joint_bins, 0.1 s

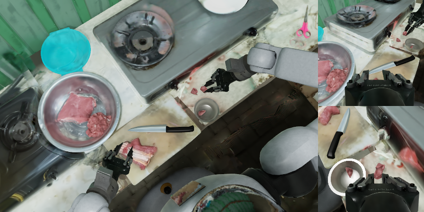R joints -38 4 -36 103 40 -11 -35, 348 -334 173, 25 48 -84, 88 -48 -1, 18. L joints 3 -13 74 -138 -67 21 -16, 319 52 292, 43 -61 -67, -82 -57 0, 35. Camera 120 57 1386, 22 -16 -96, -58 -81 0

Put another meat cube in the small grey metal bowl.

124 119 124 147 145 117 156 0 128 128 128 128 128 128 128 90
